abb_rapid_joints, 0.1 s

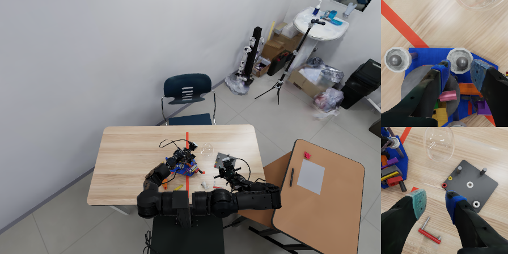R joints -22 98 -29 123 81 -18 10, 262 -215 208, 73 25 -64, 33 -95 0, 20. L joints -46 -5 59 54 -39 -5 50, 381 -32 91, 35 -35 -87, -71 -71 1, 24. Camera -172 -30 1359, 53 0 -85, -1 -100 -1
T_ROB_R: MoveAbsJ [-21.8,97.8,-29.4,122.9,81.3,-18.3,10.5], vmax, fine, tool0;
T_ROB_R: g_MoveTo 20.4;
T_ROB_L: MoveAbsJ [-45.5,-4.7,59.1,53.9,-38.6,-4.9,49.9], vmax, fine, tool0;
T_ROB_L: g_MoveTo 23.9;

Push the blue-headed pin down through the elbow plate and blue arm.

T_ROB_R: g_MoveTo 21.0;
T_ROB_L: MoveAbsJ [-43.6,-11.0,57.6,67.2,-40.5,-2.0,56.3], vmax, fine, tool0;
T_ROB_L: g_MoveTo 24.7;
